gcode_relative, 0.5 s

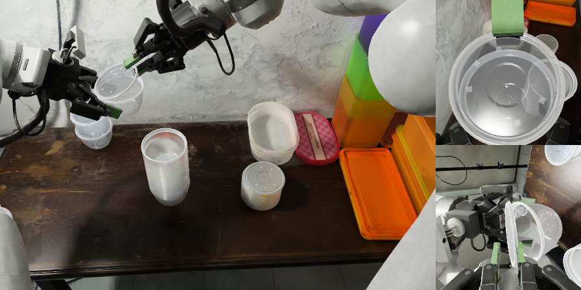R 457 149 362, -22 85 -48, 12 -46 -88, 24. L 444 200 280, 20 -76 -62, -96 -26 1, 79. Camera -189 15 829, 67 -4 -74, -6 -100 1

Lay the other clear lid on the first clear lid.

T1 G91 G1 X-0.2 Y0.1 Z-0.8 A-0.2 B0.1 C-0.1 S0.0
T2 G91 G1 X0.0 Y0.0 Z0.0 A0.0 B0.0 C0.0 S45.7
